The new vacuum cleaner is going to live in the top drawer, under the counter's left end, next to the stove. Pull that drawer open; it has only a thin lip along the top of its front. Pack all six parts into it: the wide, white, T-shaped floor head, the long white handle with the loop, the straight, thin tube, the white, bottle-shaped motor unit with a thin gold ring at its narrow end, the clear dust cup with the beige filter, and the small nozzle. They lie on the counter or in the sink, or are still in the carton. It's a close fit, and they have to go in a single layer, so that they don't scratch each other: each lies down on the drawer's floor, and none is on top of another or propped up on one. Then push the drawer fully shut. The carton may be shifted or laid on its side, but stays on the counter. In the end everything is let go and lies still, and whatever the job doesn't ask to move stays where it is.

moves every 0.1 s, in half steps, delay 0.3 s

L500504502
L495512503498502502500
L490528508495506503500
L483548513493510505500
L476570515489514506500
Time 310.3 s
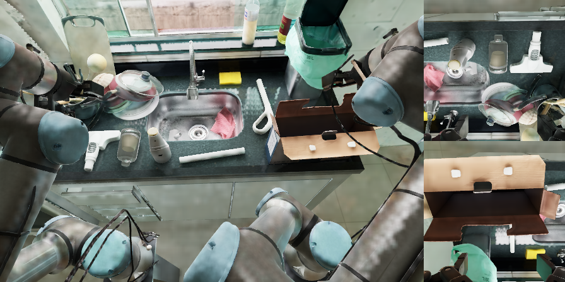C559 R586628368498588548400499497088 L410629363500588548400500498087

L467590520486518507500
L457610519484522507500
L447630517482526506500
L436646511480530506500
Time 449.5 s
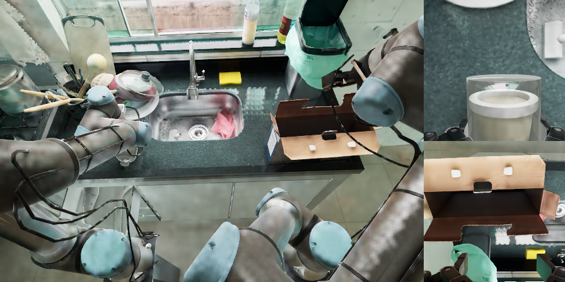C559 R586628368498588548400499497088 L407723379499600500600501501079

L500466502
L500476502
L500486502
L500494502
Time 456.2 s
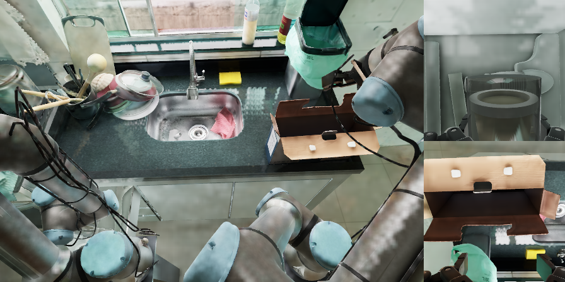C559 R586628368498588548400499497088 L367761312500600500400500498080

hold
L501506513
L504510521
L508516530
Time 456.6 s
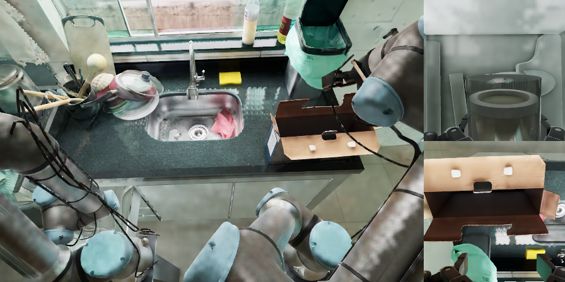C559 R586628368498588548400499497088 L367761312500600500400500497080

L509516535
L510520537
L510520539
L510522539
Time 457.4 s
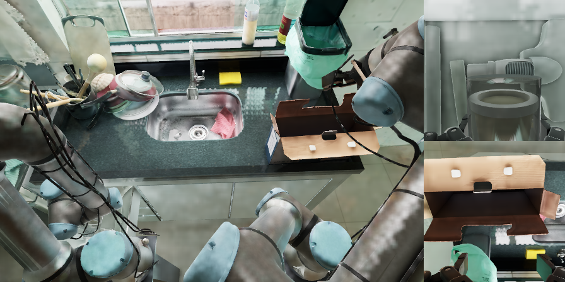C559 R586628368498588548400499497088 L369765319500600500400500498080

L507532526
L507536526
L504540519
L503544515
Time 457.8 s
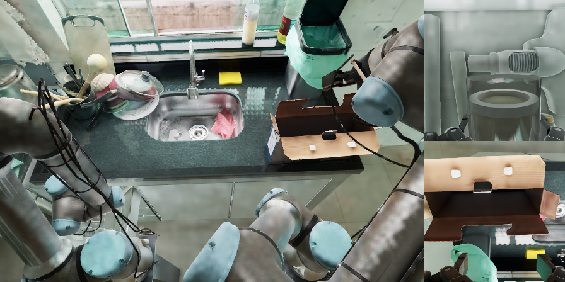C559 R586628368498588548400499497088 L370767323500600500400500498080

L502546509
L501546506
L502542502
L500536502
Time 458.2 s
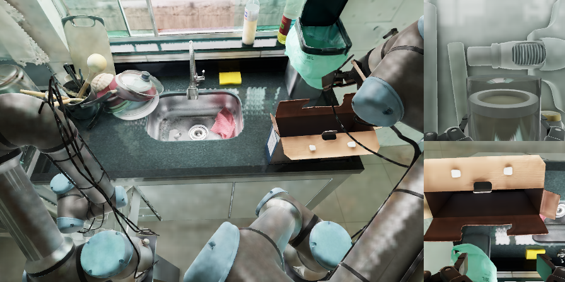C559 R586628368498588548400499497088 L370772325500600500400500498080

L500530500
L500524500
L500516500
L500510500
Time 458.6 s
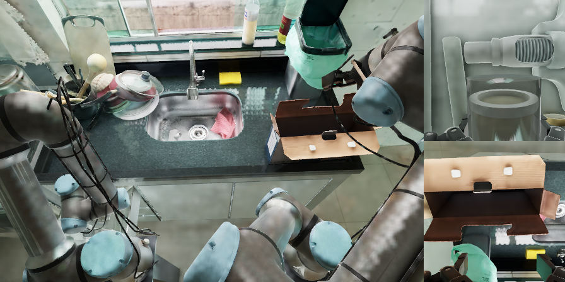C559 R586628368498588548400499497088 L370777326500600500400500498079

L500506500500500500514
L500502500500500500508
L500502500500500500508
L500500500500500500508
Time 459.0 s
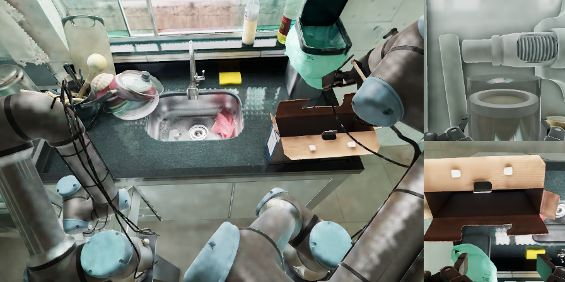C559 R586628368498588548400499497088 L370780326500600500400500498079

L500500500500500500507
L500498498
L500498498
hold
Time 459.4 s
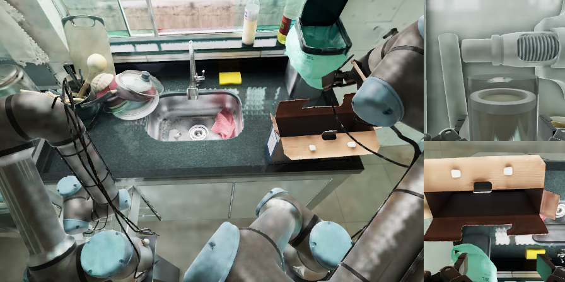C559 R586628368498588548400499497088 L370780326500600500400500498087

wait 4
L500488500
L500476500
L500472500
L500464500
L500460500
L500458500
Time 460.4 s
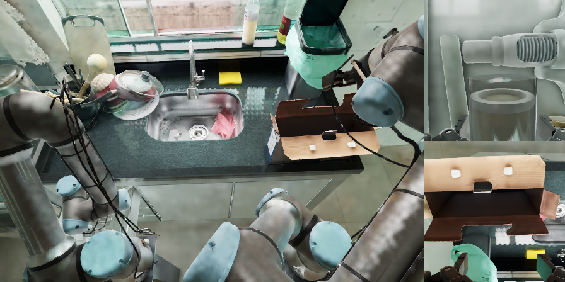C559 R586628368498588548400499497088 L370778326500600500400500498087

L500454500
L500454500
L500452500
L500464500
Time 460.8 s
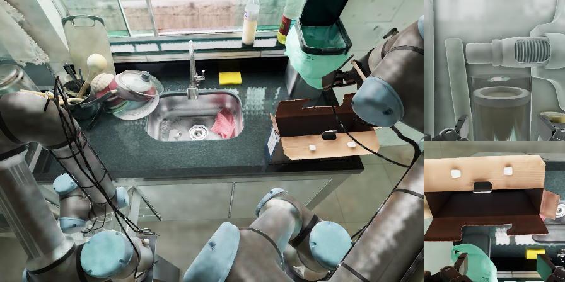C559 R586628368498588548400499497088 L370774326500600500400500498087

L500476500
L500486500
L500494500
hold
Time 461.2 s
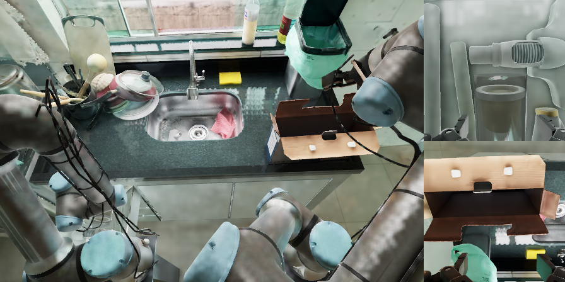C559 R586628368498588548400499497088 L370769326500600500400500498087

hold
hold
hold
L500496502
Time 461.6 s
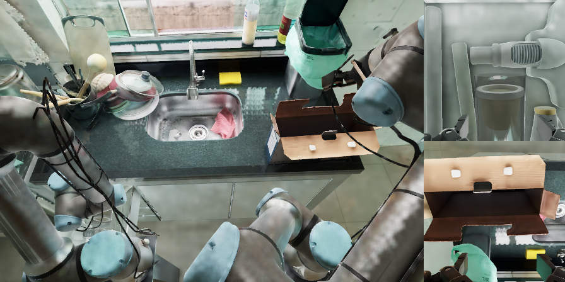C559 R586628368498588548400499497088 L370767326500600500400500498087

L499482504500504500500
L500462508500508500500
L502438511500512500500
L504414511500518500500
L507392506500522500500
L511374498500526500500
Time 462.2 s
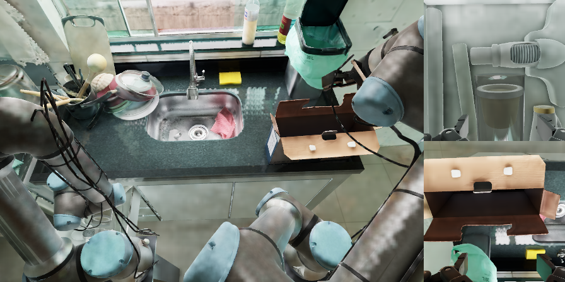C559 R586628368498588548400499497088 L370765326500600500400500499087

L515364487502528500500
L520360476502528500500
L524362462502528500500
L527370451500528500500
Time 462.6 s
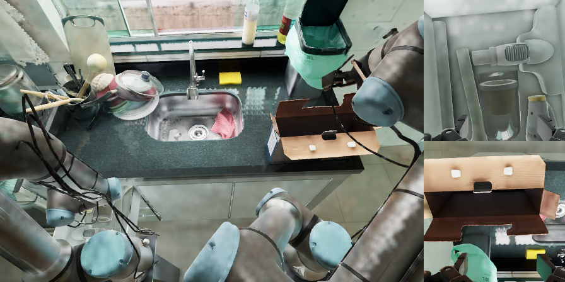C559 R586628368498588548400499497088 L371753327500600500400500507087

L528384445500526500500
L529400443500524500500
L525422448500520500500
L519444459500516500500
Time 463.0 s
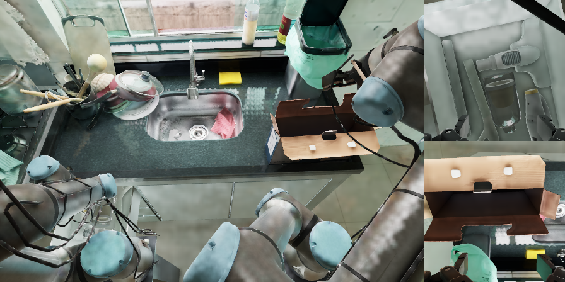C559 R586628368498588548400499497088 L374737323500600500402500519087

L512466472500510500500
L508480483500506500500
L504490491
L503496497
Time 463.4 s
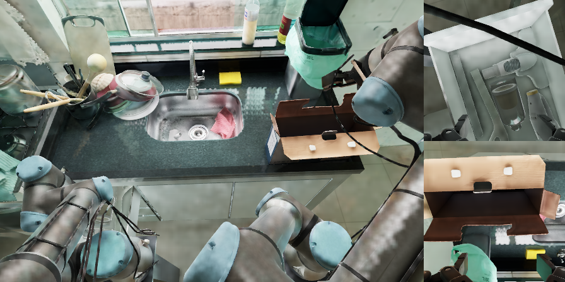C559 R586628368498588548400499497088 L376727317500600500404500527087

hold
hold
hold
hold
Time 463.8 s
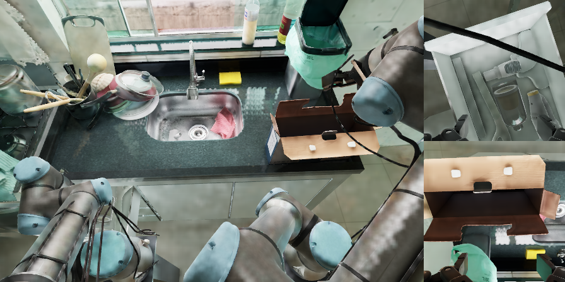C559 R586628368498588548400499497088 L377725316500600500404500529087

L501496515498506498500
L508486557498518498500
L523470624499540496500
L547458700501562496500
L584456774501586494500
L579466734501574494500
L621476774501586494500
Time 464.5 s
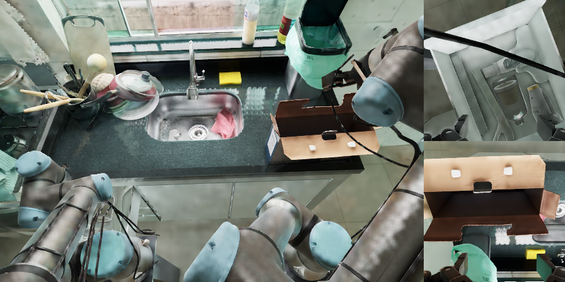C559 R586628368498588548400499497088 L378723322501600500407501536087

L599486703501564496500
L650500745501580494500
L622504686501562496500
L677520724499578494500
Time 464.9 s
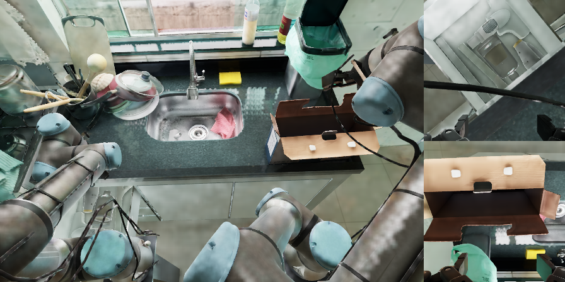C559 R586628368498588548400499497088 L388719351503600499423503564087

L643520670499560496500
L699536698499574494500
L657532646499558496500
L703548660499568494500
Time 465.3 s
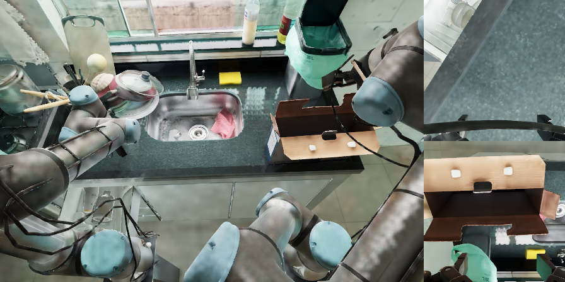C559 R586628368498588548400499497088 L404719376505600498445504584087

L657540618501552496500
L687554620501558496500
L689558608501556496500
L669554590501550496500
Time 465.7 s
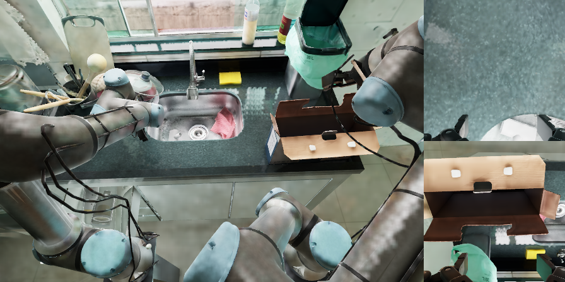C559 R586628368498588548400499497088 L424723397506600496470505595087

L625540564501536496500
L579526540500522498500
L542514521500512498500
L522508511
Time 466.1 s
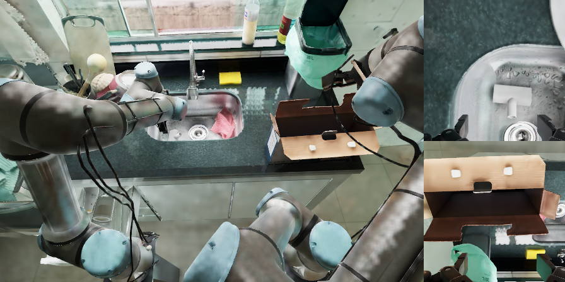C559 R586628368498588548400499497088 L446729409506600495492505600087

L511504506
L505502505
L502500502
L500500502
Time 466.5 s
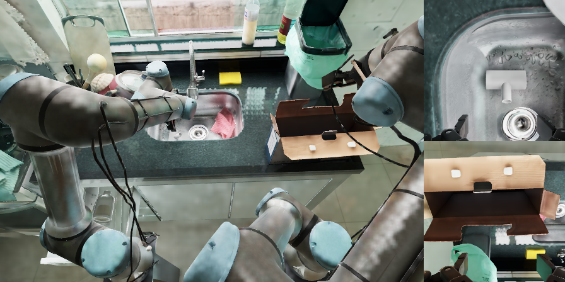C559 R586628368498588548400499497088 L453731413507600495499505600087

hold
hold
hold
L498512502500500500489
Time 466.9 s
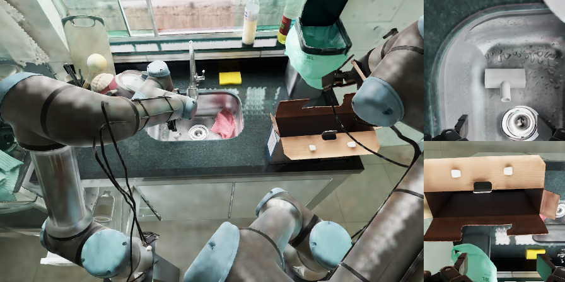C559 R586628368498588548400499497088 L453731413507600495500505600087

L497524503500500500489
L497536503500500500489
L497538503
L497542503500500500485
L497544503500500500487
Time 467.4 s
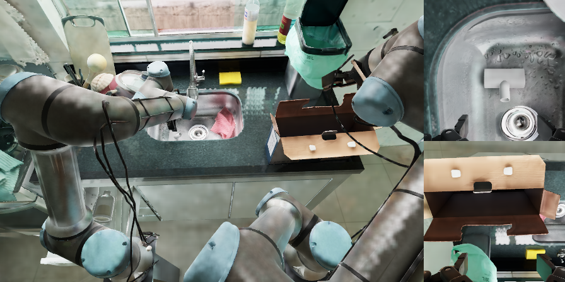C559 R586628368498588548400499497088 L453732414507600495500505600083

L497548505498500500487
L497548505498500502487
L497550505498500502483
L499548506500500500486
